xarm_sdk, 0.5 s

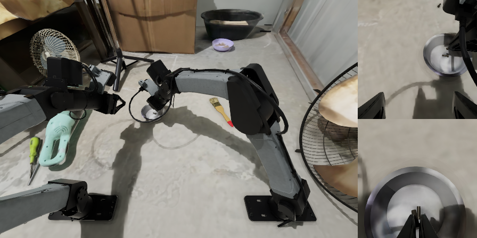R 399 124 69, 32 49 -81, 85 -53 1, 7. L 319 243 173, 69 -28 -67, -38 -93 -1, 62. Camera -80 -1 545, 64 1 -77, 1 -100 -1
right.set_servo_cartesian([398.6, 124.5, 68.5, 179.4, -35.6, 58.2])
right.set_gripper_position(62)
left.set_servo_cartesian([319.2, 242.7, 173.4, -179.5, -48.1, -22.6])
left.set_gripper_position(534)

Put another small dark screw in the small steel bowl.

right.set_servo_cartesian([400.3, 128.4, 45.5, 179.1, -35.9, 58.2])
right.set_gripper_position(0)
left.set_servo_cartesian([319.3, 242.5, 173.1, -179.5, -48.1, -22.6])
left.set_gripper_position(539)
